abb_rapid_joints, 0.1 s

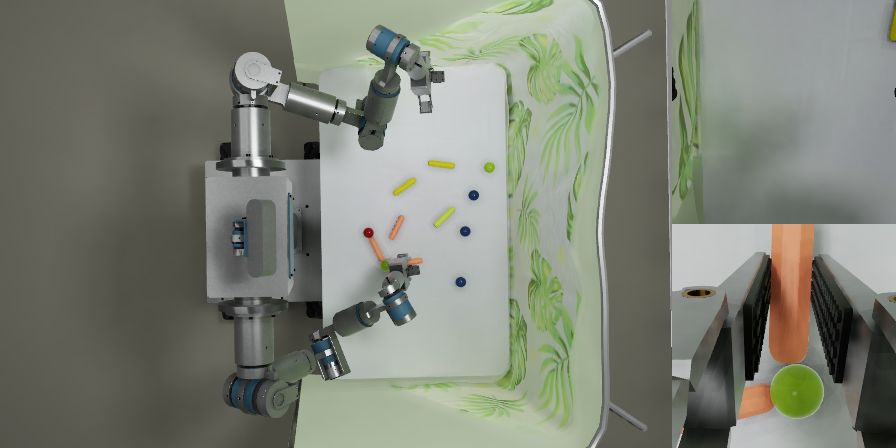R joints 131 -96 -113 -92 12 114 23, 431 -98 65, 27 12 -95, 13 -99 -9, 18. L joints 13 106 61 102 61 -141 -124, 458 385 333, 28 2 -96, 2 -100 -2, 92. Camera 163 26 1991, 2 0 -100, 100 -2 2
T_ROB_R: MoveAbsJ [130.9,-95.6,-112.8,-92.0,12.1,113.9,22.7], vmax, fine, tool0;
T_ROB_R: g_MoveTo 18.3;
T_ROB_L: MoveAbsJ [12.7,105.5,60.6,102.4,61.4,-140.5,-123.8], vmax, fine, tool0;
T_ROB_L: g_MoveTo 92.4;

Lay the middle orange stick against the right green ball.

T_ROB_R: MoveAbsJ [130.7,-95.5,-112.7,-92.4,12.0,114.1,22.5], vmax, fine, tool0;
T_ROB_R: g_MoveTo 11.3;
